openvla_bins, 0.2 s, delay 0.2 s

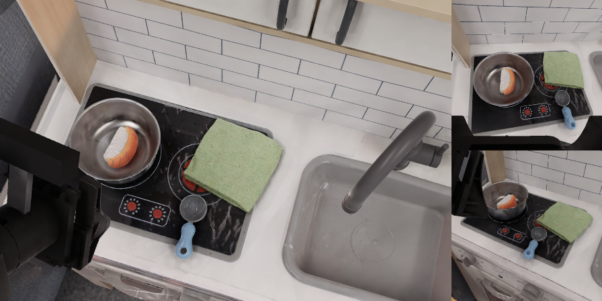R -163 79 660, 39 -32 86, 89 36 -27, 47. Camera 812, 0 -36 -93

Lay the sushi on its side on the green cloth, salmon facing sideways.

137 110 136 118 125 131 158
